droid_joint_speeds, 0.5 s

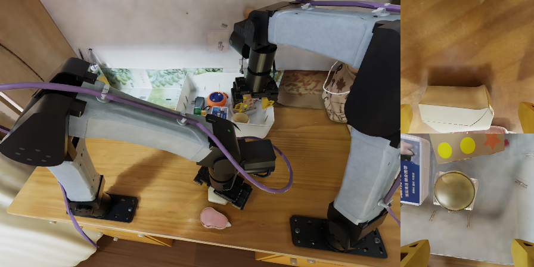R joints 34 112 99 -76 0 23, 312 -102 123, 1 1 -100, 18 -98 -1, 66. L joints -78 110 74 -53 0 -52, 73 -32 31, 1 -3 -100, -43 -90 2, 86. Camera -103 -35 543, 57 14 -81, 13 -99 -8

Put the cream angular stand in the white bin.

[-0.15, -0.50, -0.60, 0.13, -0.04, -0.46, 0.29, 0.00, 0.02, -0.01, 0.02, 0.00, 0.00, 0.07]
